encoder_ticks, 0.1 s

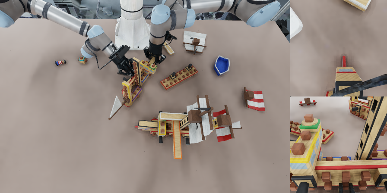R joints 11 -62 79 -17 72 23, 348 -4 25, 45 63 -63, 81 -58 0, 13. L joints -16 -119 -107 -90 -99 -223, 276 119 51, 2 0 -100, 59 81 1, 32. Camera 803 7 704, -42 7 -91, 6 100 5
2168,1340,2946,1854,2872,2315,13,1863,697,836,1023,918,-490,32

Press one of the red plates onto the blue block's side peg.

2168,1340,2946,1853,2873,2315,3,1863,697,836,1023,918,-490,0
